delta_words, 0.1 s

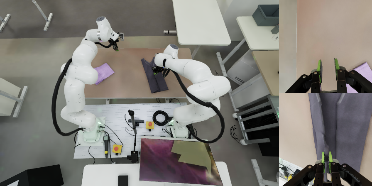R 151 1066 679, -30 95 -8, 93 31 21, 12. L -223 1002 923, 21 98 5, 20 1 -98, 31. Camera 1150, 0 91 41, 100 0 0

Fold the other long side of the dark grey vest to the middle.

R right 6 down 9 away 2 tipleft 1 close 12 L right 0 close 1
